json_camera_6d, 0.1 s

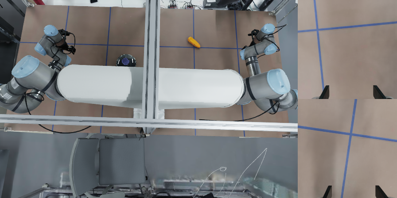R 820 -379 1572, 6 30 95, 99 -13 -3, 87. L -645 -371 1530, -4 24 97, 99 11 1, 88. Camera 1616, 1 -21 -98
{"right": {"position": [0.820, -0.379, 1.572], "rotation": [-0.114, -0.946, 0.303, 0.991, -0.128, -0.027], "gripper": 0.087}, "left": {"position": [-0.645, -0.371, 1.530], "rotation": [0.106, -0.965, 0.239, 0.994, 0.113, 0.013], "gripper": 0.088}}

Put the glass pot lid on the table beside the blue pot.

{"right": {"position": [0.820, -0.379, 1.572], "rotation": [-0.114, -0.946, 0.303, 0.991, -0.128, -0.027], "gripper": 0.087}, "left": {"position": [-0.530, -0.356, 1.528], "rotation": [0.091, -0.971, 0.223, 0.995, 0.095, 0.007], "gripper": 0.088}}
